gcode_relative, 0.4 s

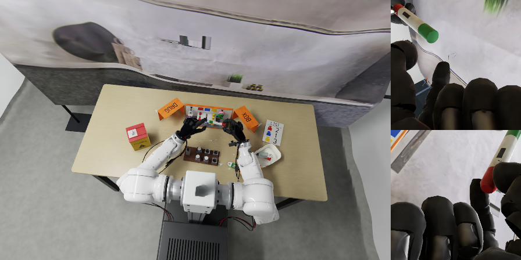R 453 -110 246, 8 98 18, -99 11 -13, 13, tips -32 -151 183, -17 -166 180, -25 -129 97, -21 -133 86, 2 -125 79. L 434 -4 268, 27 -95 -16, 62 4 79, 28, tips -36 129 201, -15 162 195, -20 121 109, -9 124 99, -1 122 84. Camera -181 10 1372, 46 3 -89, 10 -100 1

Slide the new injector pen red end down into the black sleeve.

T1 G91 G1 X0.0 Y0.0 Z0.0 A0.0 B0.0 C0.0 S0.0
T2 G91 G1 X13.4 Y-20.2 Z-6.4 A0.3 B0.1 C-1.3 S29.7
